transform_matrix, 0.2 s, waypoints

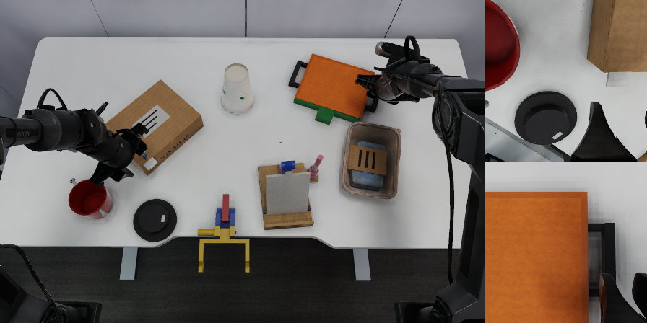R 528 -328 63, 40 -15 -91, -36 -93 0, 21. L 316 239 119, 15 -14 -98, 75 -62 21, 37. Camera 10 -2 857, 39 2 -92, 1 -100 -1
right matrix: 0.844 -0.359 0.398 0.528 -0.327 -0.933 -0.149 -0.328 0.425 -0.004 -0.905 0.063; gripper: 0.021
left matrix: 0.638 0.754 0.155 0.316 0.770 -0.624 -0.135 0.239 -0.005 0.206 -0.979 0.119; gripper: 0.037

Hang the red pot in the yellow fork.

right matrix: 0.844 -0.359 0.399 0.528 -0.327 -0.933 -0.149 -0.328 0.426 -0.005 -0.905 0.063
left matrix: 0.617 0.717 0.325 0.297 0.772 -0.631 -0.072 0.260 0.153 0.296 -0.943 0.125; gripper: 0.031
